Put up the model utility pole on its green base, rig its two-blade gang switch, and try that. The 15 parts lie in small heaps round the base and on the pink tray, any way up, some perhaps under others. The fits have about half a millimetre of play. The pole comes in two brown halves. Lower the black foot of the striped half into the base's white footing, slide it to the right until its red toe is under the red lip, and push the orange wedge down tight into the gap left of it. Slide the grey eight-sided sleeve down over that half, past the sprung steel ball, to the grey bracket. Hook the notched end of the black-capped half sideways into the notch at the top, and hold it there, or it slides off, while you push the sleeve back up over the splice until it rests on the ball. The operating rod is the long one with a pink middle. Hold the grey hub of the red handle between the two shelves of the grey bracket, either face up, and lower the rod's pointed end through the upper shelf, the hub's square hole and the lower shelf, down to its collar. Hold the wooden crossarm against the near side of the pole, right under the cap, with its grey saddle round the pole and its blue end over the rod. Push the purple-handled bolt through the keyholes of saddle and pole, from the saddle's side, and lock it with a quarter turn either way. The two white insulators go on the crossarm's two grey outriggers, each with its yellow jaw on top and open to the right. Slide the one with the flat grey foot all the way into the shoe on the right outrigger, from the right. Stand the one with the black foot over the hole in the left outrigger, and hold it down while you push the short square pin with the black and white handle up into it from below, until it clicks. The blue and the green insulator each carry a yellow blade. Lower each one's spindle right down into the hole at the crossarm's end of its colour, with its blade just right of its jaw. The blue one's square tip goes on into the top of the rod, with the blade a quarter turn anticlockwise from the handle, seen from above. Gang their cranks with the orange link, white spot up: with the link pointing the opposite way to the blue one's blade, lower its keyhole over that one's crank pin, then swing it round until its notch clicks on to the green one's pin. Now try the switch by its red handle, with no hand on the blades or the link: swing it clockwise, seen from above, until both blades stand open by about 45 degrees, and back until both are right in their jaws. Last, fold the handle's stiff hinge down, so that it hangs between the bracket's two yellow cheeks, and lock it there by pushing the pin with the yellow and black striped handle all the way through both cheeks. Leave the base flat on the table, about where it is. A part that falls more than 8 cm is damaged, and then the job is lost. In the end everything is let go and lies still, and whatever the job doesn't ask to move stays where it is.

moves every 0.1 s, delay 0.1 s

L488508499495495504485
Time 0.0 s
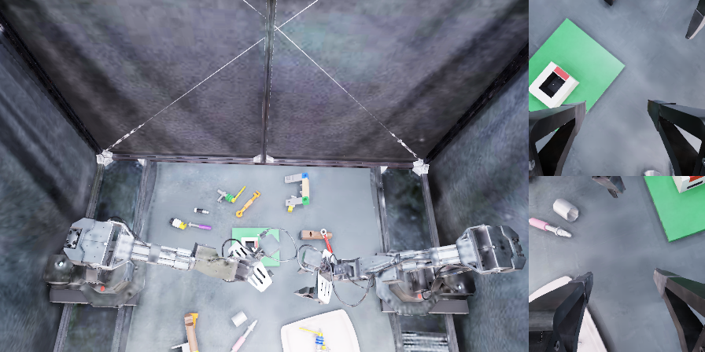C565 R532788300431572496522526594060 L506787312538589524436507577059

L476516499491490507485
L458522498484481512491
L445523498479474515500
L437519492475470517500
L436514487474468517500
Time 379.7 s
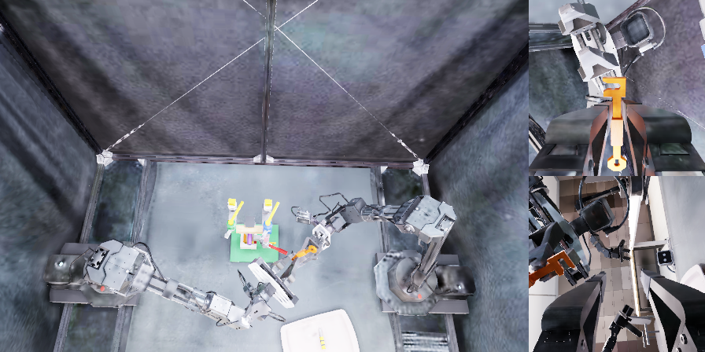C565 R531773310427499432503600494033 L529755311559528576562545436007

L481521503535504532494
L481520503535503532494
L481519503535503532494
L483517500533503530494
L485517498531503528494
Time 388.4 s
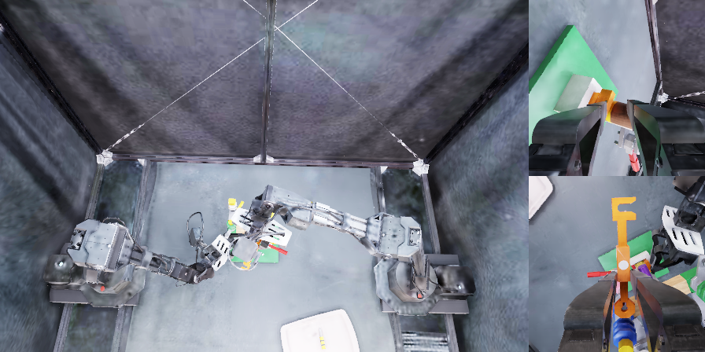C565 R502750316490596475410502544011 L492798337559548566469588464019

L503501501
L503501501
L503501501
L503501501
L503501501
L503501501500500500482
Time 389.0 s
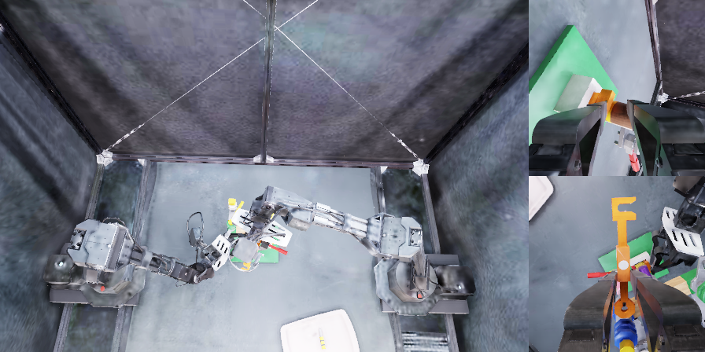C565 R502750316489596475410501544011 L492798337559548565469588464013

L503501501500500500482
L502501500500499500493
L501500501
hold
hold
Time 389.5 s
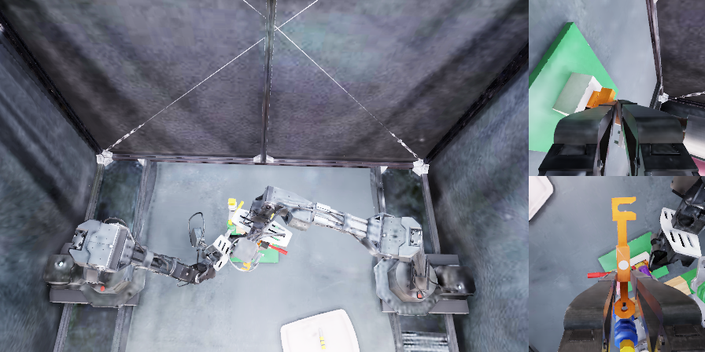C565 R502750316489596475410501544011 L493799337558548566469588464000

R500503502 L500502500
R501507502499501501490 L499504500499500501500
R500506502 L499504500
R500505501 L499504500
R500506502 L499504500
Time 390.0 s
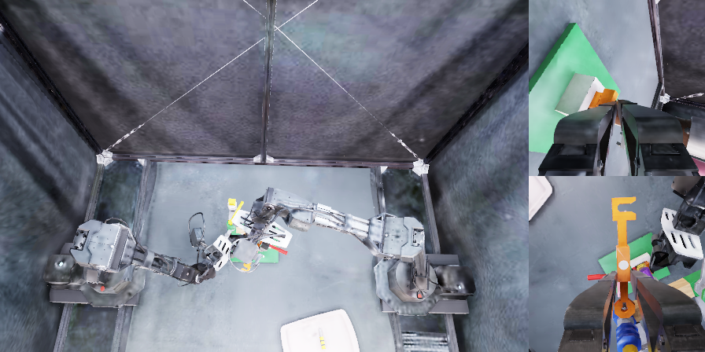C565 R502752316489596475411501545011 L493799337558549565468587463000

R500507502 L499506500
R500505502 L498508500499499501500
R500502502 L497510500
R500500502 L497509499
R500500502 L497508499
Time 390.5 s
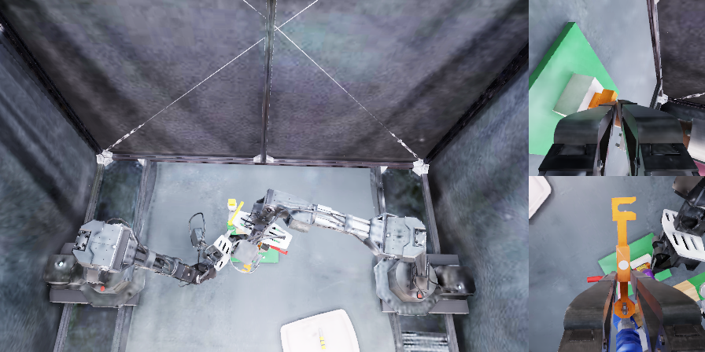C565 R502754316489596475411501545011 L493800337558547566470588464000

R500499503 L497508499498499502500
R500499503 L497508499498500502500
R500500502 L496508499
L496508499499500503500
L496509498499500503500
L496508498499500503500
L496508498499500503500
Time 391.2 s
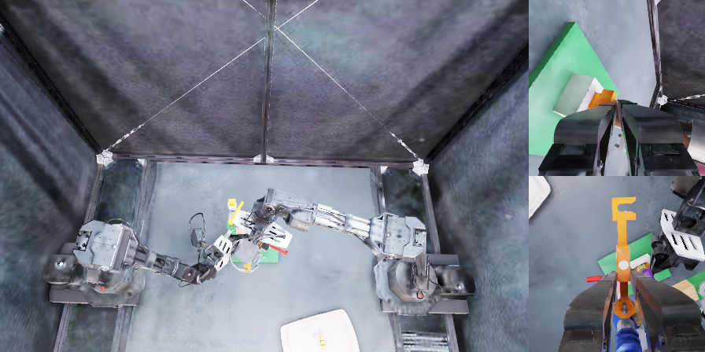C565 R502754316488596475411501545011 L493800337558548566470588463000

L496508499
L496508499
L496508499
L496508499
R498500501500505499490 L496508498
R496499502500510499490 L496508498
R495500504500514499490 L497508498
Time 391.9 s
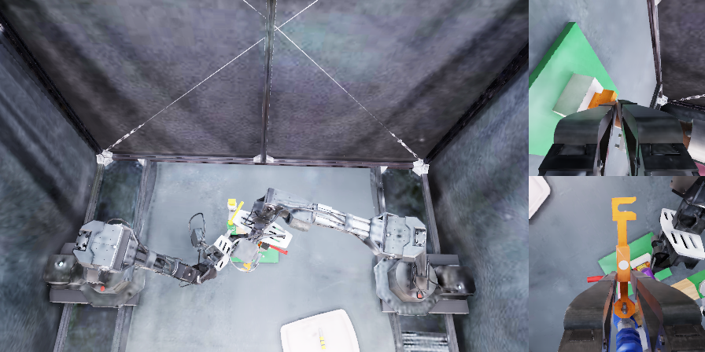C565 R502754316488596475413502549011 L493800337558548566470588463000

R493500504500515499490 L496508499
R494500504500515499490 L496508499
R494500504500515500490 L496508499
R494500504500515500490 L497508498
R495500504500515500490 L497508498
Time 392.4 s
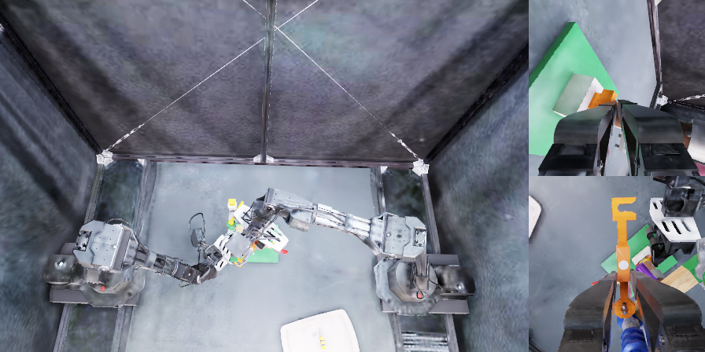C565 R500754318484596478427503568011 L493800337558548567470588463000

R496500504501515500490 L497508498
R496500504501515500490 L497508499
R496500503501515500490 L496508499
R496500503501514500490 L496508498
R496500503501514500490 L496508498
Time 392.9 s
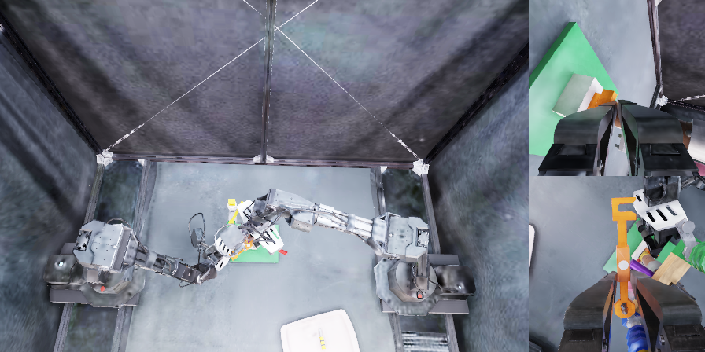C565 R498754320479596482445503583011 L493800337557548567470588463000

R497500503501514500490 L496508498
R497500503501514500490 L496508499
R497501503501515500490 L496508499
R497501503501515500490 L496508498499501503500
R497500503501514500490 L496508498499501503500
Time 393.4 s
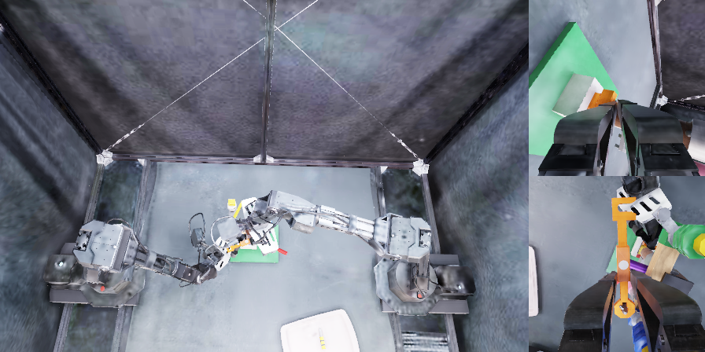C565 R498754323476596488466504594011 L493800337557548567470588463000

R497501503501513500490 L496508498499501503500
R498500503501512500490 L496508498499501503500
R498500501501507500490 L496508498499501503500
R499499500501503500490 L496508498499501503500
L496508498499501503500
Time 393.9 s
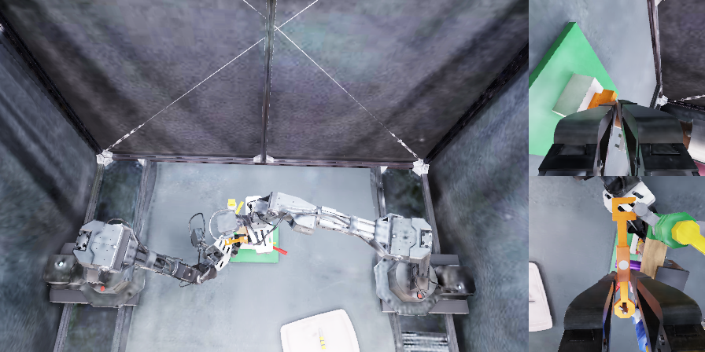C565 R497754324475597492480504598011 L493800337557548567470588463000

R499499498 L496508498499501503500
R499499498 L496508498499501503500
R499499498 L496508498499501503500
L496508498499501503500
L496508498499501503500
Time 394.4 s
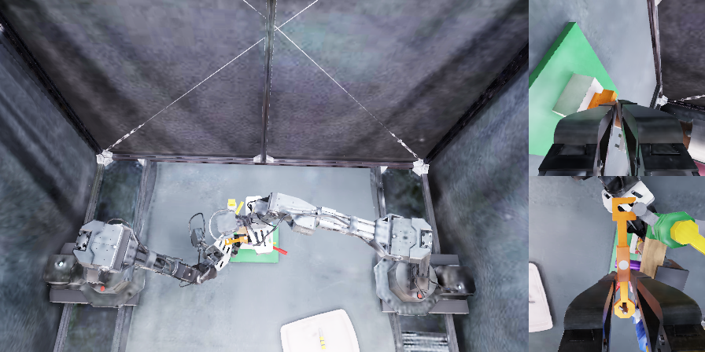C565 R497754324475597492481503598011 L493800337557548567470588463000

R498500499 L496508498499501503500
L496508498499501503500
L496508498499501503500
L496508498499501503500
L496508498499501503500
L496508498499501503500
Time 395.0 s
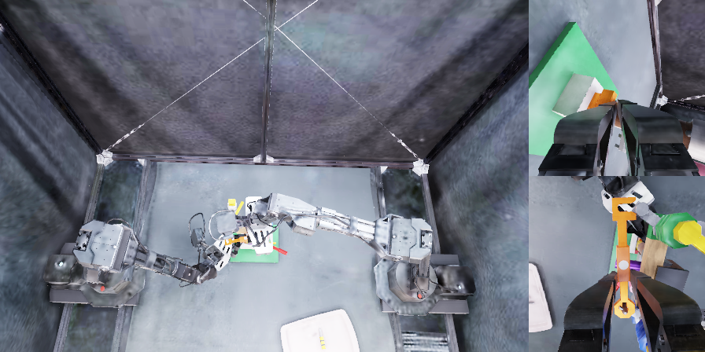C565 R497754324475597493481502598011 L493800337557548567470588463000

L496508498499501503500
L496508498499501503500
L496508498499501503500
L496508498499501503500
R501501499499500501490 L496508498499501503500
L496508498499501503500
R502502501500502501490 L496508498499501503500
R503500502500504500490 L496508498499501503500
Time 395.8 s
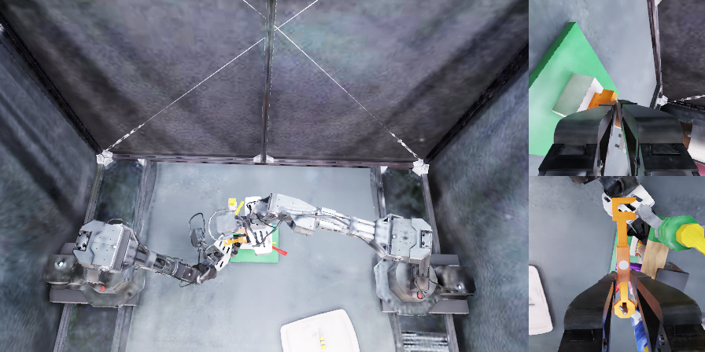C565 R496754324474596493481503598011 L493800337557548567470588463000

R503500502500505500490 L496508498499501503500
R503501502500505500490 L496508498499501503500
R503500501 L496508498499501503500
R503500500 L496508498499501503500
R504500500 L496508498499501503500
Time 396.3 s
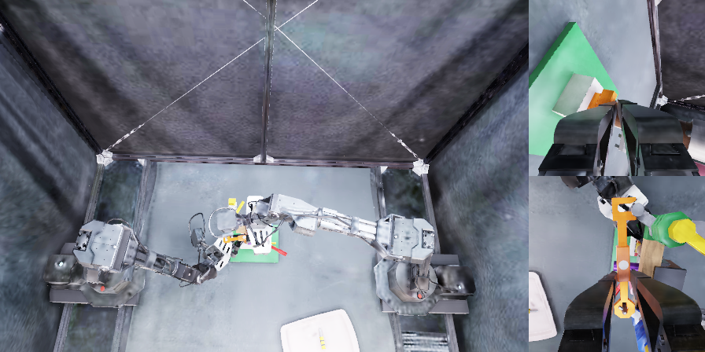C565 R496754324473596494487502599011 L493800337557548567470588463000

R504500500 L496508498499501503500
R503500500 L496508498499501503500
R502500500 L496508498499501503500
L496508498499501503500
L496508498499501503500
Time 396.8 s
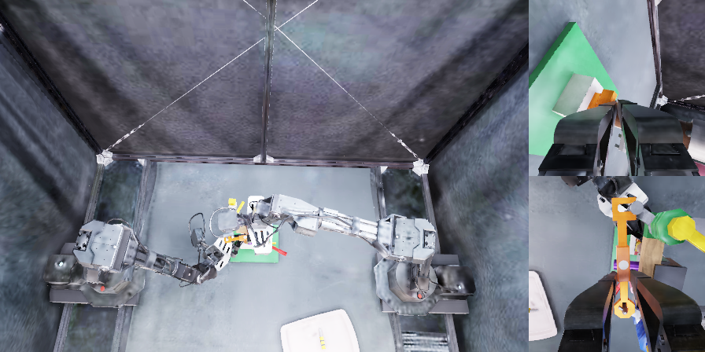C565 R497754324473596494487502599011 L493800337557548567470588463000

L496508498499501503500
L496508498499501503500
L496508498499501503500
L496508498499501503500
L496508498499501503500
R500500501500501500490 L496508498499501503500
R500500502500503500490 L496508498499501503500
R500500503500504500490 L496508498499501503500
R500500504500505500490 L496508498499501503500
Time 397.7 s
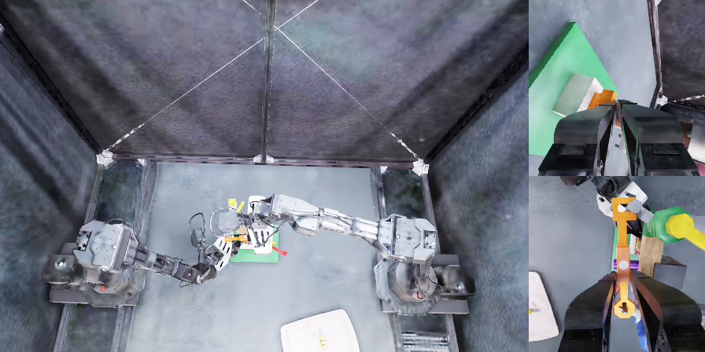C565 R497754325473596495490503599011 L493800337557548567470588463000

R500501504500505500490 L496508498499501503500
R500501504500505500490 L496508498499501503500
R500500504500505500490 L496508498499501503500
R500500505500505500490 L496508498499501503500
R500500506500505500490 L496508498499501503500
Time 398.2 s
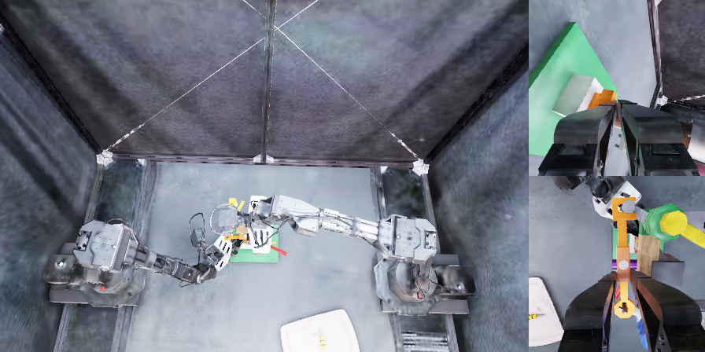C565 R497754325473596496497503600011 L493800337557548567470588463000

R500500506500506500490 L496508498499501503500
R500500505500504500490 L496508498499501503500
R499500504 L496508498499501503500
R499500504 L496508498499501503500
R499500504 L496508498499501503500
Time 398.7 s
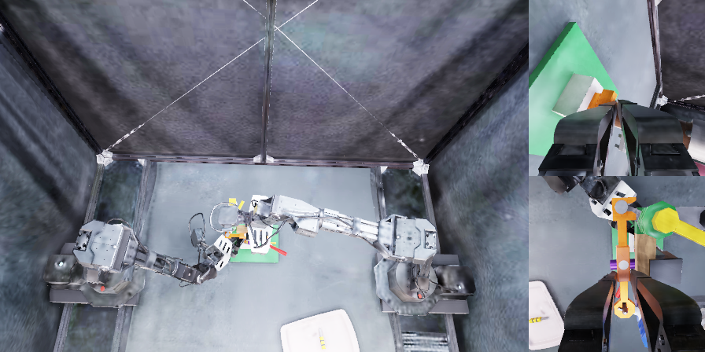C565 R497754326472596498501503600011 L493800337557548567470588463000

R499500504 L496508498499501503500
R499500504 L496508498499501503500
R499500503 L496508498499501503500
R499500503 L496508498499501503500
R500501503 L496508498499501503500
R500501502 L496508498499501503500
R500501502 L496508498499501503500
R500501502 L496508498499501503500
R500501502 L496508498499501503500
R500501502 L496508498499501503500
L496508498499501503500
L496508498499501503500
R500501502 L496508498
R500501502 L496508498499501503500
L496508498
L496508498
L496508498499501503500
L496508498
R500501500500500500514 L496508498
R500500500500500500511 L496508498
R500500500500500500509 L496508498
R500500496 L496508498
R500500496 L496508498
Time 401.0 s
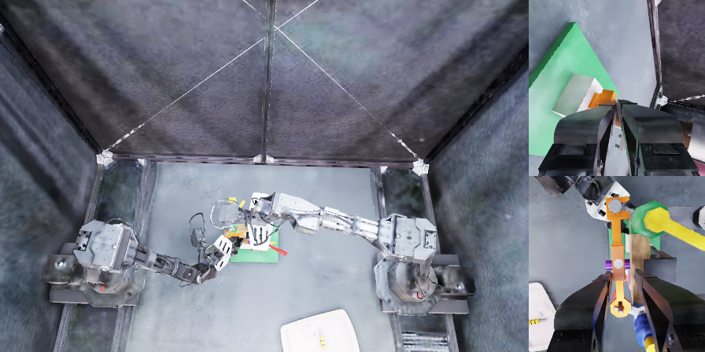C565 R497754327472596498502503600021 L493800337557548567470588463000

R499500497 L496508498
R501493497 L496508498
R504487497 L496508498
R507476498 L496508498
R509467499 L496508498
R507464490499497504500 L496508498
R504464479497494507500 L496508498
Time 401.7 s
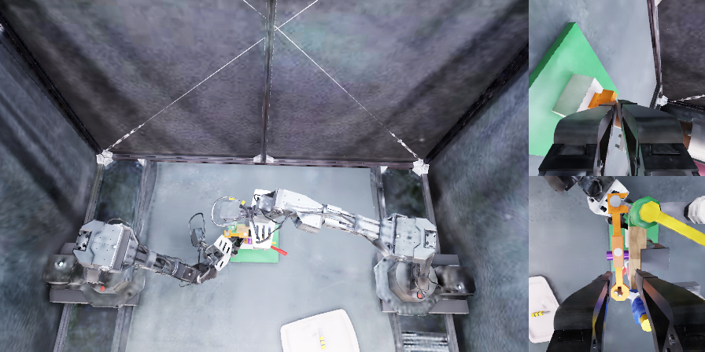C565 R499747327473596497502503600021 L493800337557548567470588463000

R493479456492490515500 L496508498
R483493436488487522500 L496508497
R481514424486490525500 L496508498
R485525421484493526500 L496508498
R497536436486501525500 L496508498
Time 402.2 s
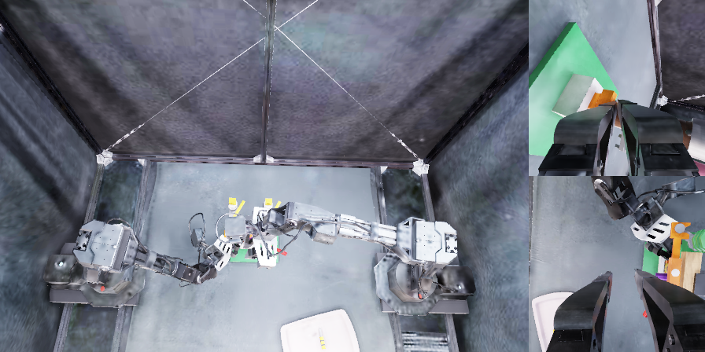C565 R493748305448582478487517598021 L493800337557548567470588463000

R507542451487508523500 L496508498
R521549476492516519500 L496508497
R532555495496521516500 L496508498
R543555513502522513500 L496508498
R549554522505522510500 L496508498
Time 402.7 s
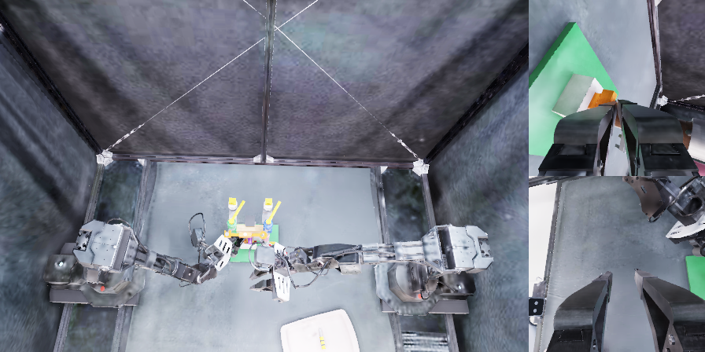C565 R501770297422562488504524597021 L493800337557548567470588463000

R554547529508520509500 L496508498
R558542532510518509500 L496508498
R559535535512516508500 L496508498
R558531536514514507500 L496508498
R546525535514512505500 L496508498
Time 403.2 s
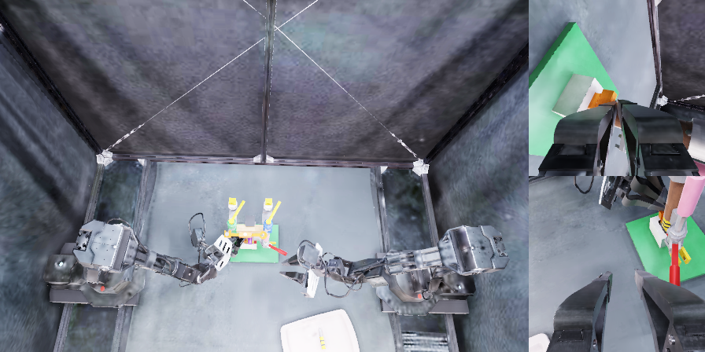C565 R525786313415549521530511595021 L493800337557548567470588463000

R535523533513510503500 L496509498
R514521523508506500500 L496508498
R499520515505503498500 L496508498
R496515507502500498500 L496508498
R497509501 L496508498
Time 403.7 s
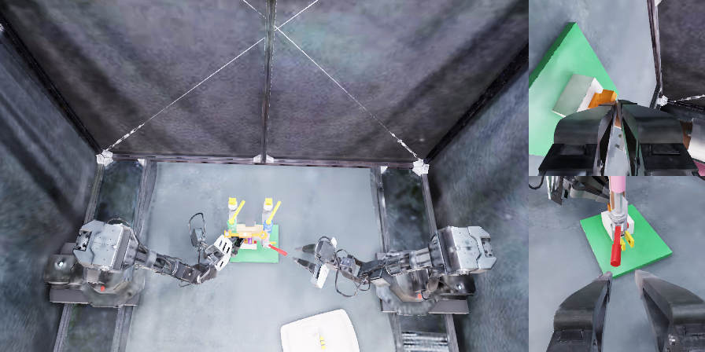C565 R531792323416542534539502592021 L493800337557548567470588463000

R500506499 L496508498
R501505498 L496508498
R502506499 L496508498
R501505499 L496508498
R501504499 L496508498
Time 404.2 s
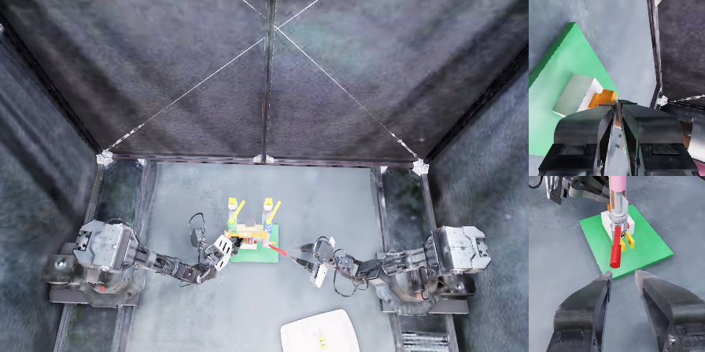C565 R530793323416542534538501592021 L493800337557548567470588463000

R501503500 L496508498
L496508498
L496508498
L496508498
L496508498
L496508498
R498501499499503497507 L496508498
R494502499497505496507 L496508498
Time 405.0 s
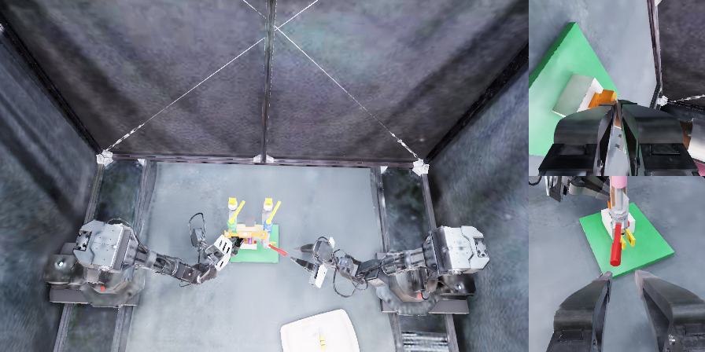C565 R531794324418545536541501591025 L493800337557548567470588463000

R489501497496505496500 L496508498
R487499495496504496500 L496508498
R487501496496504496500 L496508498
R486502497496503497500 L496508498
R486504499 L496508498
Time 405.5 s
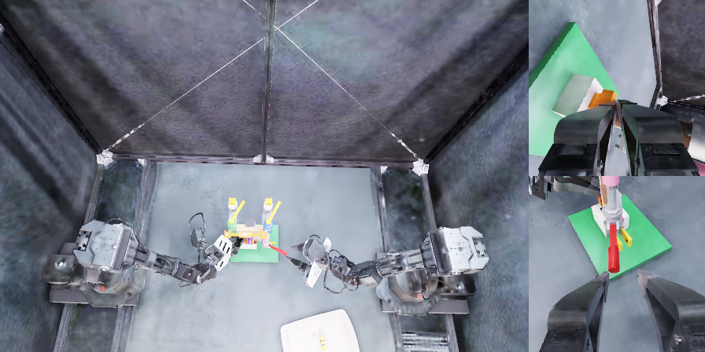C565 R527795324424551539547503588027 L493800337557548567470588463000

R485505500 L496508498
R489503501 L496508498
R493500501 L496508498
R496498500 L496508498
R497497499 L496508498
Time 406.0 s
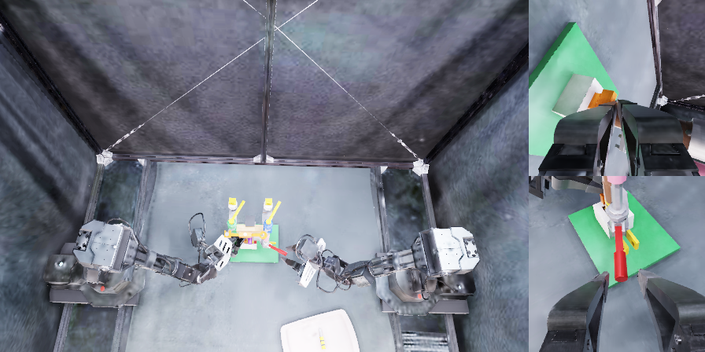C565 R524797324424552539547503588027 L493800337557548567470588463000

R497497499 L496508498
R498498499 L496508498
R498498499 L496508498
R499498499 L496508498
L496508498
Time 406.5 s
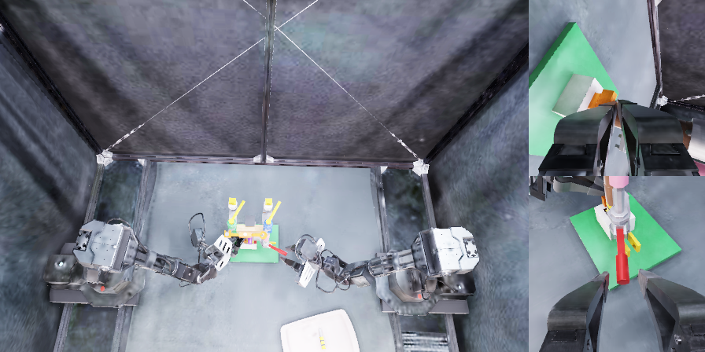C565 R523797324424552539547504588027 L493800337557548567470588463000

L496508498
L496508498
L496508498
L496508498
R500499500501500500495 L496508498
R500500500501500500495 L496508498
R500499500500500500492 L496508498
R500499499500500500492 L496508498
R500500499500500500492 L496508498
R500500499500499500492 L496508498
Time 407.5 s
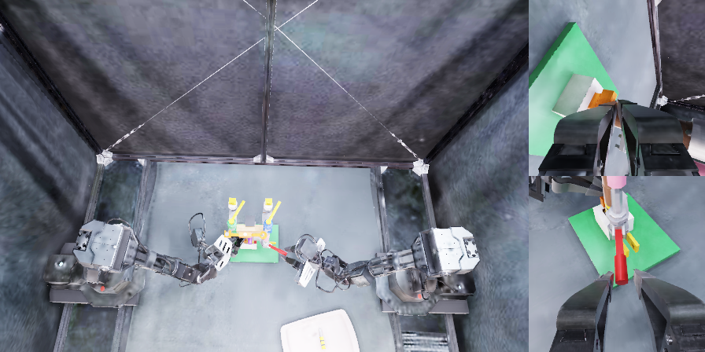C565 R523796324424552539548503588015 L493800337557548567470588463000

R499500499500499500493 L496508498
R499500500500500501495 L496508498
R500500500500500500495 L496508498
R500500500500500500495 L496508498
R500500500500500500495 L496508498
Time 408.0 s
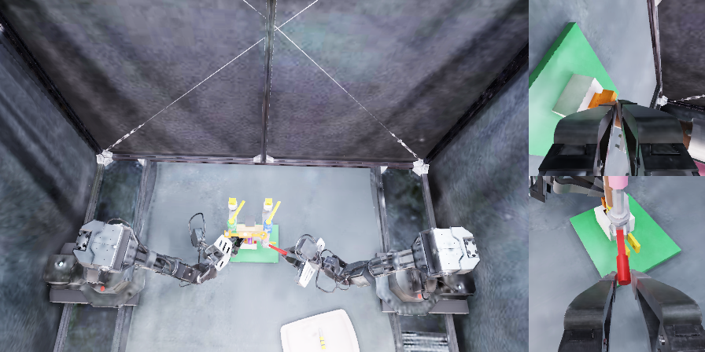C565 R523796324424552539547503588011 L493800337557548567470588463000

R500500500500500500506 L496508498
L496508498
L496508498
L496508498
L496508498
L496508498
L496508498
L496508498
L496508498
L496508498
L496508498
L496508498
L496508498
R499500499500503500500 L496508498
R499500497500505500500 L496508498
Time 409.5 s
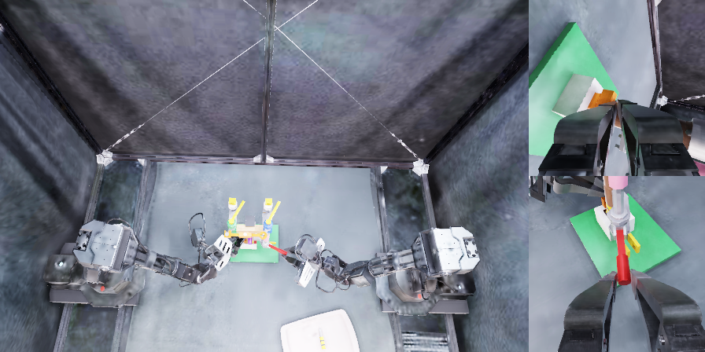C565 R523796324424552540549503587011 L493800337557548567470588463000

R497500496500508500500 L496508498
R497501496500509500500 L496508498
R497502495499510500500 L496508498
R497502495499510500500 L496508498
R496502495499511500500 L496508498
